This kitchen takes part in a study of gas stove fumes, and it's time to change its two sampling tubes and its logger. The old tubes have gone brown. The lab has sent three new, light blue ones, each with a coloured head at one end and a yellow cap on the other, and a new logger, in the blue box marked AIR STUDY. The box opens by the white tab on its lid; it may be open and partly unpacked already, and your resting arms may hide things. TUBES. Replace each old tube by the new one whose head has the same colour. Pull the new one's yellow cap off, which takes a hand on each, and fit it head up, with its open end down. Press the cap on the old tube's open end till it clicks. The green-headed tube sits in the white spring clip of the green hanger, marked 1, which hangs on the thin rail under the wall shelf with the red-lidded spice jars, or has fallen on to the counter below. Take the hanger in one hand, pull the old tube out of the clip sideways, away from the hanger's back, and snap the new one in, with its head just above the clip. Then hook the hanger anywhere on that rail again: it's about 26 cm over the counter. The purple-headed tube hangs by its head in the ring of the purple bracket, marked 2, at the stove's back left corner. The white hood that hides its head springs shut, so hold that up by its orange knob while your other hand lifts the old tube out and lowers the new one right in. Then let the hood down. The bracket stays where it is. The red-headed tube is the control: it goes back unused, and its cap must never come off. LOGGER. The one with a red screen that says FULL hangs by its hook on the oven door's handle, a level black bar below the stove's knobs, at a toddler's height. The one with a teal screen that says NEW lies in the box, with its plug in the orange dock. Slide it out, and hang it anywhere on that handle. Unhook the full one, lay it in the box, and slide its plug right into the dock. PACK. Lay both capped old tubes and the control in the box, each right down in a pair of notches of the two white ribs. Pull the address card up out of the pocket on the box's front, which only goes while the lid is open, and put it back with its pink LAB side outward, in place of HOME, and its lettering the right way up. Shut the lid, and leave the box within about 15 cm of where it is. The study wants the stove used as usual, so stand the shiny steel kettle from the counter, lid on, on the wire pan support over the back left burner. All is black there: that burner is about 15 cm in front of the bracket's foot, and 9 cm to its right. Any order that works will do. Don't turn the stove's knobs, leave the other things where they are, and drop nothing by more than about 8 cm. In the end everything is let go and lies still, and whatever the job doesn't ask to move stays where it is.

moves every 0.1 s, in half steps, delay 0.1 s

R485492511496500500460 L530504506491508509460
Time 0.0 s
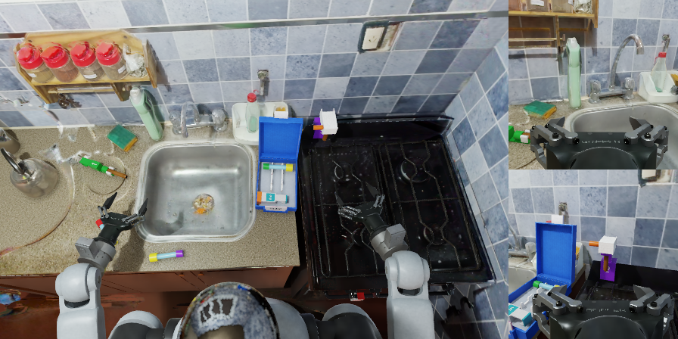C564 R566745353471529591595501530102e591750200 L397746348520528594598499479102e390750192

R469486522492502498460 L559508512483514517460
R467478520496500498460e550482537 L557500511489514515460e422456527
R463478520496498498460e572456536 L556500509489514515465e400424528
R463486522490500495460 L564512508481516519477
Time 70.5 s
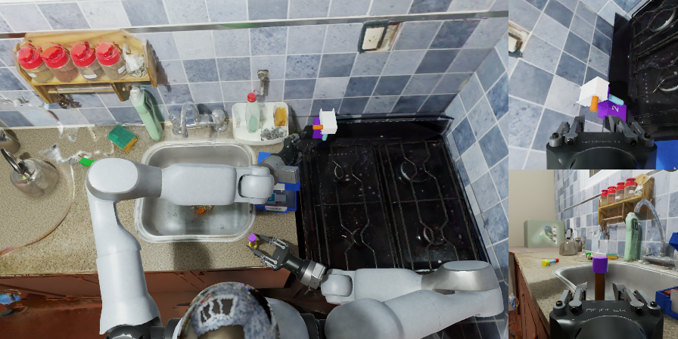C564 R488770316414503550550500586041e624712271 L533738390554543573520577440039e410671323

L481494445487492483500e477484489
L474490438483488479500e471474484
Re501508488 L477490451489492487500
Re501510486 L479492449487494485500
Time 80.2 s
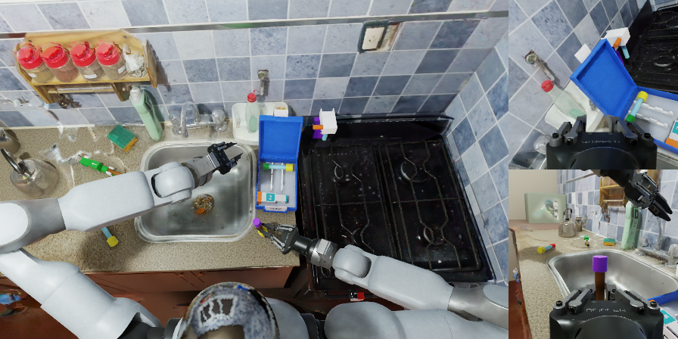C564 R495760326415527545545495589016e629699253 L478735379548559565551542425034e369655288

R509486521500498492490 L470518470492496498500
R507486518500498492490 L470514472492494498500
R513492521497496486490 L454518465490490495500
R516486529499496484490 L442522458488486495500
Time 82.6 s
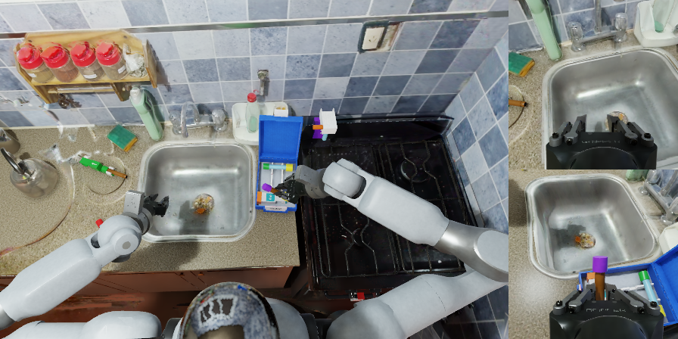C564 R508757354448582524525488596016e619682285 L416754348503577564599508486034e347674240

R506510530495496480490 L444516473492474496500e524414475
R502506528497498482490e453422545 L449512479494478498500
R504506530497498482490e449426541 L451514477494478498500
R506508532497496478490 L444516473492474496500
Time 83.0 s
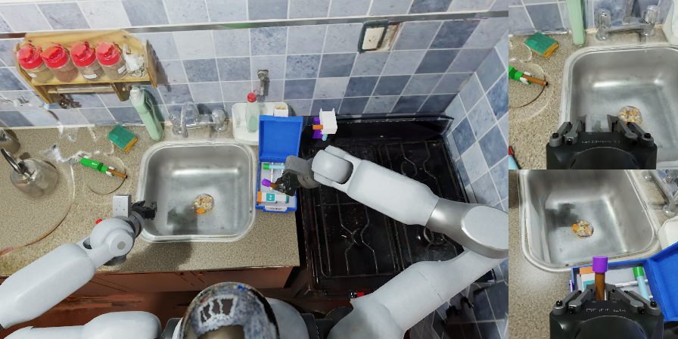C564 R509759358458589519521489597016e611669294 L406757343495580560600504503034e351662236

R504504528499496482490 L451512479492478498500
R504506528497496484490 L449512481494478498500
R506510530493496480490e429440540 L439514476492472496500
R504506528497498484490e432440532 L449512479494478496500
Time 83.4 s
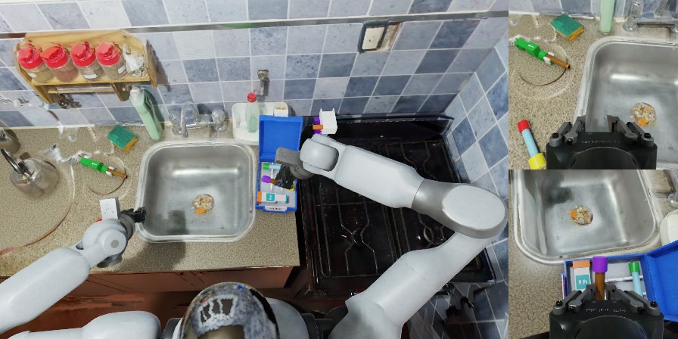C564 R509761363469594514517491598016e600659302 L395761337488584553598501520034e353657232

R504504532499496482490 L447510483494478498500
R508508533497496478490 L439514476492472496500
R502506528497496484490 L449510483494478498500
R504506528497498484490e420454523 L447510481494478498500
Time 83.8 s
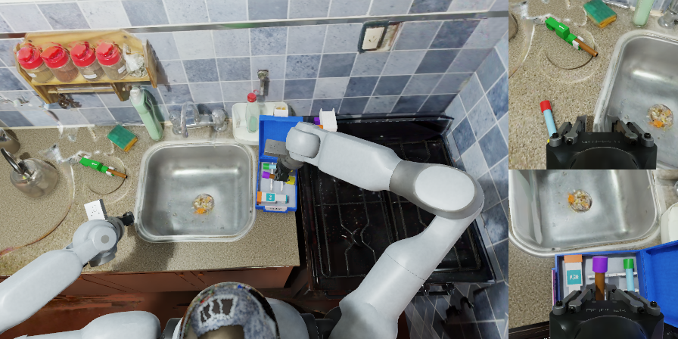C564 R509762368480597511513491599016e586650308 L385763333482586547593500536034e356653230

R506510532495498480490e400448524 L439514474492472496500
R506504532499496480490 L445510481494476498500
R506506532499496482490 L447510483494478498500
R506510528497496482490e417478517 L447512479494476498500
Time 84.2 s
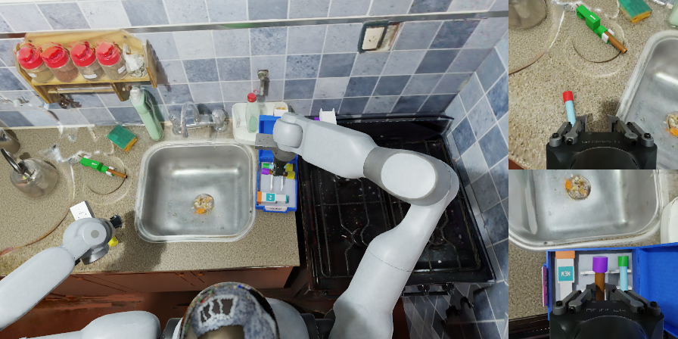C564 R510764372492599508510493599016e571644312 L375766329478589539586499551034e357651228

R502510526497496484490e411478515 L447510481494478498500
R507502520501498490490 L469504490496488498500
R505510516 L478512495498492500500e490518495
R502522508500500498490e474500506 L484520495498494500500e486526499
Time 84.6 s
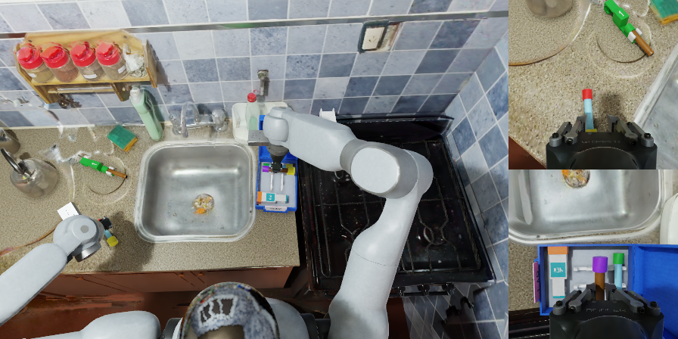C564 R511766376499600506508494599016e560642315 L368768326475591533580500561034e357651228

R502526506e467500508 L488522495498494498500
R504520506 L486516497
R504516508500500496490 L488514497500496500500
R500514504 L490514495498496500500e490520499
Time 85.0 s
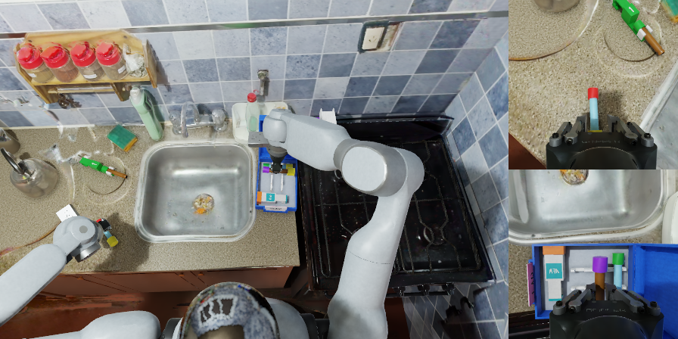C564 R511770376500600505508495600016e557643316 L366772325475591532578499563034e355654228

R500514504 L490514495498496500500e490522499
R502512506 L492512500
R502512506e484500503 L490510499500496500500
R502508504e484496501 L494506500
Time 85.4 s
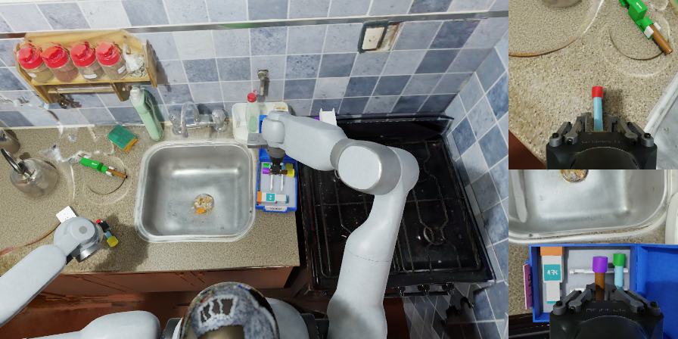C564 R510773376500600505508495600016e556644317 L364774324474592531576500565034e354656228

R504502504
R502498504
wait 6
R500506500
R498512500
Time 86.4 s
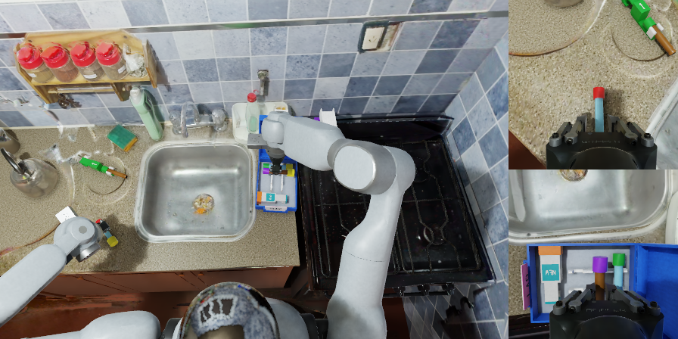C564 R511774377501600506508494600016e554644317 L364775324474592530576500566034e354657229

R498516498
R500518498
R500516498500498500490
R500516498
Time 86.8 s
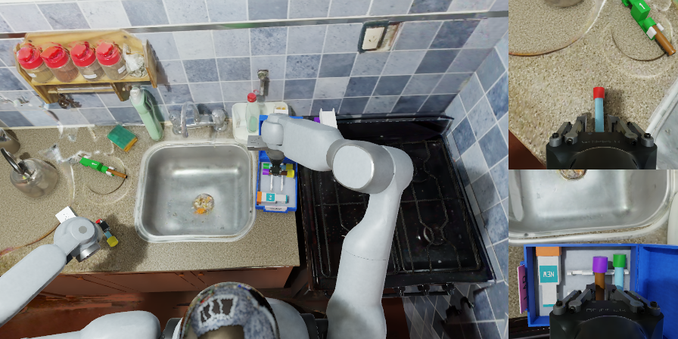C564 R511777377501600506507494600016e554646318 L364775324474592530576500566034e354657229

R500516498
R500518496
R500514496
R500514498
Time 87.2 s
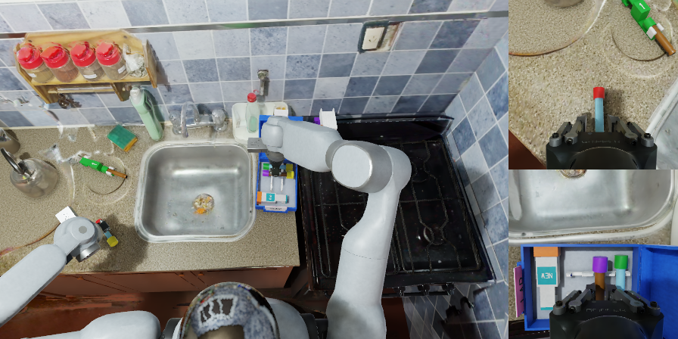C564 R511779377501600506507494600016e554647319 L364775324474592530576500566034e354657229

R500514498
R500516498
R500516500
R500516500
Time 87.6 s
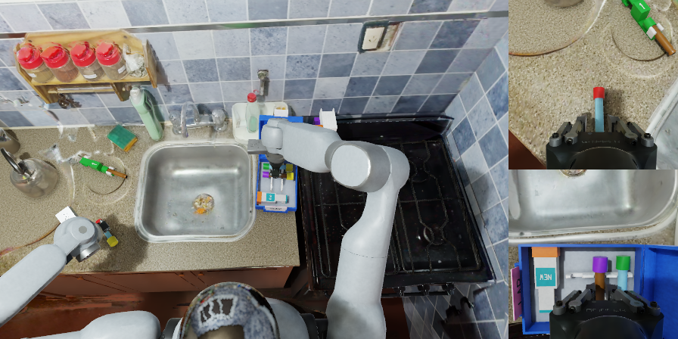C564 R511782377501600506507494600016e554648320 L364775324474592530576500566034e354657229

R500516500
R500516500
R500516500
R500510500
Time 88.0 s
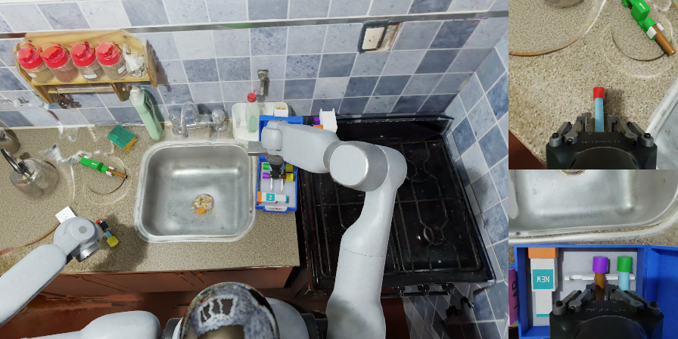C564 R511784377501600506507494600016e553650321 L364775324474592530576500566034e354657229

R500500500
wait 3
R500502500500500500514
R500502500500500500513
R500500500500500500512
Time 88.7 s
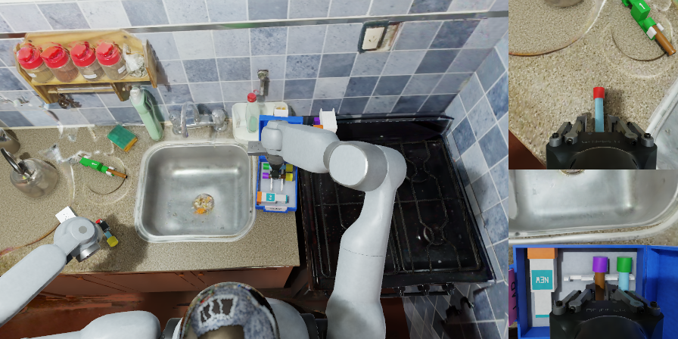C564 R511784377501600506507494600025e553650321 L364775324474592530576500566034e354657229

hold
hold
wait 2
R502476504504500500500 L500516506
R504458506506500500500 L499528510500498500500
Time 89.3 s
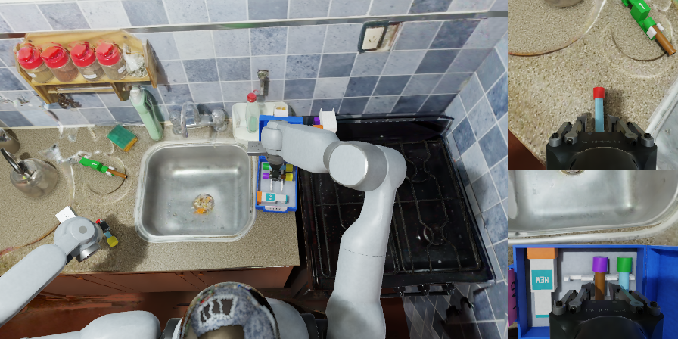C564 R511783377501600506507493600028e554649320 L364776325474592530575500566034e353658229

R506452508508500500500 L499528510
R506462504506500500500 L499522510
R504478500 L498512508
R506492508508502498500 L496510506e492522504
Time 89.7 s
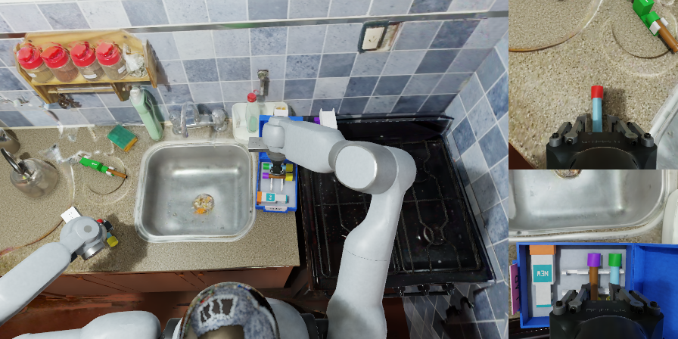C564 R511775379501599511507489599028e555644317 L364781326474592530575500566034e351663232

R509500513512502499500 L496510508e492524502
R508500508510500501500 L498512506
R508498508508500500500 L496508506
R505498510508500500500 L496510504
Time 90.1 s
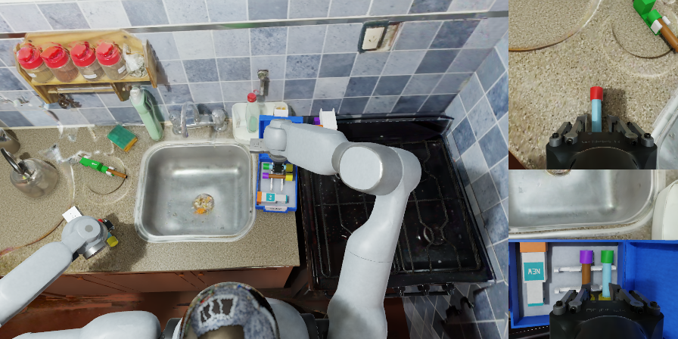C564 R513775382502598519507481598028e557643316 L363783327474592530575500566034e350666233

R507500510510500501500e496490494 L496512502
R508500508510500501500e494488494 L496512502
R508500502 L498506502
hold
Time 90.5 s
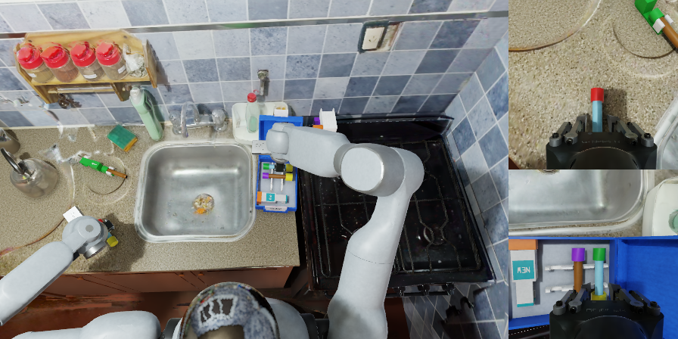C564 R514775385501597525507475597028e557642315 L363785328474592530575500566034e349667233

hold
hold
hold
R500514502 L500500500500498500466
R502526506 L500500500500498500466
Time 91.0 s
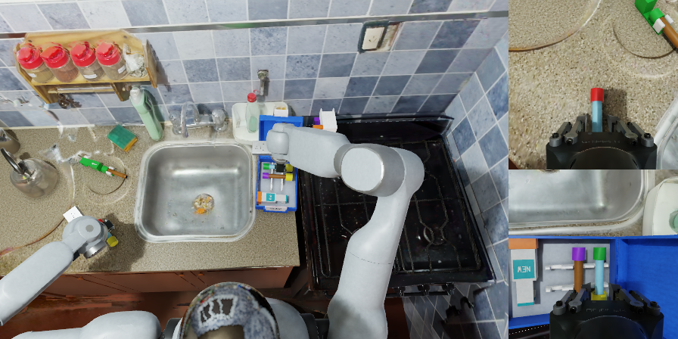C564 R514776385501597525507475597028e557643316 L362785328473592530575500567023e349667233

R502530506 L500500500500500500477
R502522508 L500500500500500500485
R500514506 L500500500500500500486
R502512506 L500500500500500500486
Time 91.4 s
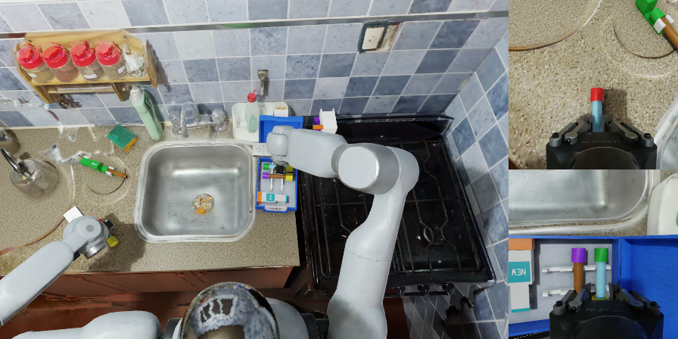C564 R514781385501597525507475597028e556646318 L363785328474592530574500567015e349667234

R502514506
R502516506
R502516504
R500512504
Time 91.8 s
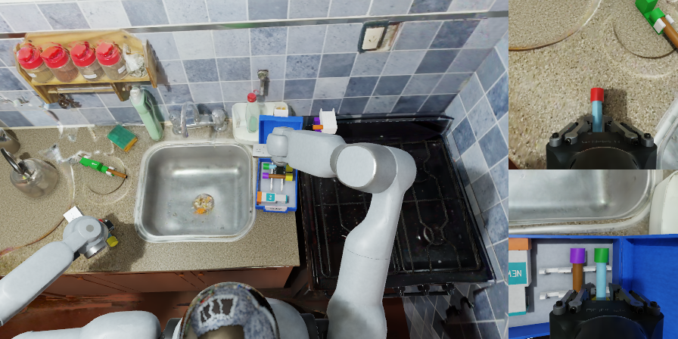C564 R515783386501597525507475597028e556647319 L363785328474592530574500567015e349668233

R500506504 Le498510496
R500502504 Le498510496
hold
hold
